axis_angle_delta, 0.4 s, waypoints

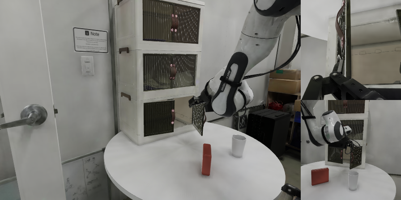R 697 -233 227, 74 -23 -64, 31 95 1, 87. Camera 46 500 486, 82 -53 -23, -54 -84 0

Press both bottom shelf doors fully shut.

position: 6.5 6.4 0.3; rotation: -0.08 -0.16 0.98 6.6; gripper: 8.7
